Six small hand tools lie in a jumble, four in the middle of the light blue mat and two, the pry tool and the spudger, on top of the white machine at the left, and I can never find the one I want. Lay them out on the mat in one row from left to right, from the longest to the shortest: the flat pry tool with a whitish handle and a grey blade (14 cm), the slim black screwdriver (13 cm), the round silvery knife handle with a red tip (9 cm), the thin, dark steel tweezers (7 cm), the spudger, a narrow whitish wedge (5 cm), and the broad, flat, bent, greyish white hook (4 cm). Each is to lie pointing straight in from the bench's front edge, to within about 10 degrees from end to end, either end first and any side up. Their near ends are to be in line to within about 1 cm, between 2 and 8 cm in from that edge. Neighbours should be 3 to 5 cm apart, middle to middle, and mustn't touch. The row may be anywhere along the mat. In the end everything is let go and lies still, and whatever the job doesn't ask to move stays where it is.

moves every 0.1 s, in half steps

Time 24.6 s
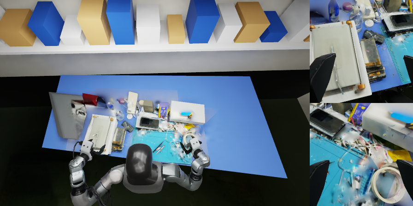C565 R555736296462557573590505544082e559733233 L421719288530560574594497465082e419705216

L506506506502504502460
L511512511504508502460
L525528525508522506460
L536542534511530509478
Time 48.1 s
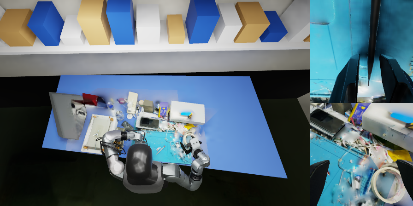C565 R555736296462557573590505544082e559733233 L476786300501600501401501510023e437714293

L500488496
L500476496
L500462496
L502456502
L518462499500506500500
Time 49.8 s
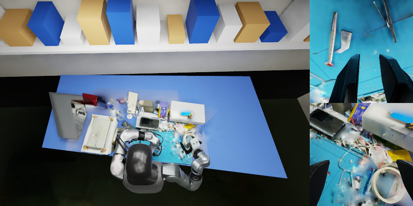C565 R555736296462557573590505544082e559733233 L506778291500600499417500556023e464714296

L560492491500524498500
L534494500500512500500
L530494500500510500500
L530494498500510498500
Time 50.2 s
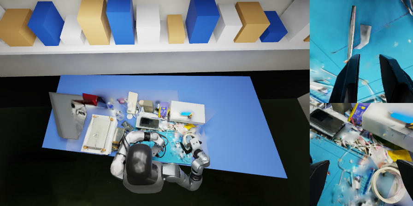C565 R555736296462557573590505544082e559733233 L512778290500600499422500563023e471714294

L532494496500512498500
L526494501500508498500
L522496503502508500500
L518496503502506500500
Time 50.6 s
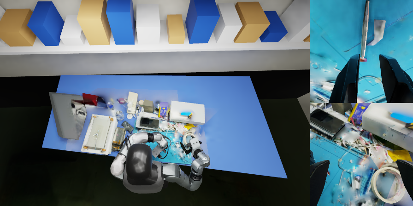C565 R555736296462557573590505544082e559733233 L517778288500600498427501569023e476714292

L516496503502506500500
L516496503502506498500
L516496503502506498500
L512496503
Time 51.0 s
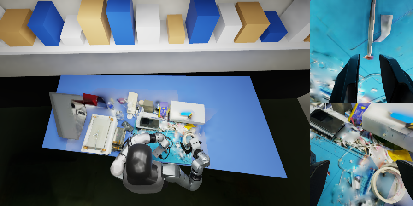C565 R555736296462557573590505544082e559733233 L520778288500600498431501572023e479714290

L506496506
L502496506
L502496506
L502496506
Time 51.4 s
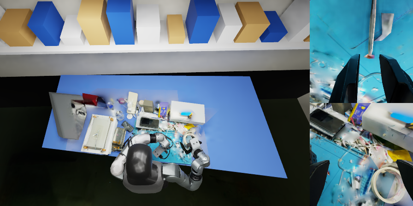C565 R555736296462557573590505544082e559733233 L520778288500600499431501572023e480714289

L502496506
L502496504
hold
hold
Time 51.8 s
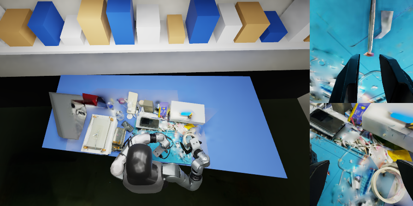C565 R555736296462557573590505544082e559733233 L521777288501600499431501572023e480714289

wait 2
L500514500
L498528502
L496538502
L496540500
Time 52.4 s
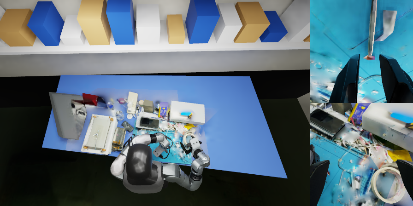C565 R555736296462557573590505544082e559733233 L521780289501600499430502572023e481716289

L496536500
L496530502
L496522500500500502500
L496516500
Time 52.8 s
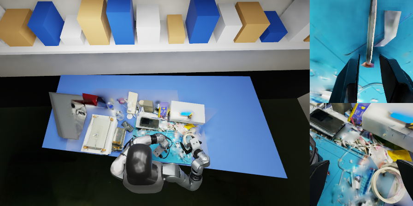C565 R555736296462557573590505544082e559733233 L521785289501600499430501571023e482718287

L496512498
L498508496
L498506494500500502477
L498506494500500502477
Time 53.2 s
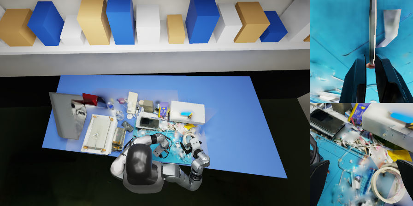C565 R555736296462557573590505544082e559733233 L520786290501600500430501571011e482719287

L498506494498500502490
L496506494498500502492
L498506494498500500492
L498506494498500500492
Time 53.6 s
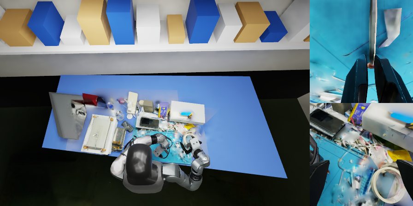C565 R555736296462557573590505544082e559733233 L521786290501600500430501571009e482719286

L496494494
L496484494
L498472494
L504460498
